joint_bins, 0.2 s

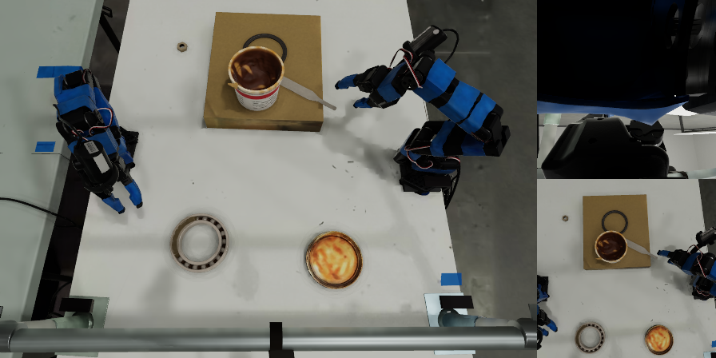R joints 36 -45 33 76 2, 98 -166 125, 23 37 -90, -49 -76 -43, 43. L joints 62 -84 68 61 93, -140 240 101, -64 -33 -69, 45 -89 1, 24. Camera -280 -16 660, 34 1 -94, 7 -100 1

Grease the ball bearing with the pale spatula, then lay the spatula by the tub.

done
